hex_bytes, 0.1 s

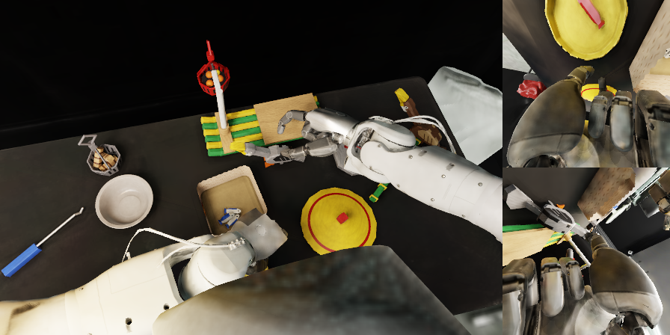R 76 694 382, -75 66 -9, 11 -1 -99, 42, tips -58 -64 202, -54 -116 202, -28 -75 100, -8 -78 94, 10 -86 82. L 37 741 146, 7 100 1, 44 -4 90, 19, tips -45 81 194, -44 108 193, -26 77 97, -6 80 93, 13 86 84. Camera 788, 0 91 42, 100 0 0

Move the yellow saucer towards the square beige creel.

80080080080080080088280080080080080080080080080080080080080080080075081F7F07CA7D3976C83800800800800800800800800800800800800800800800
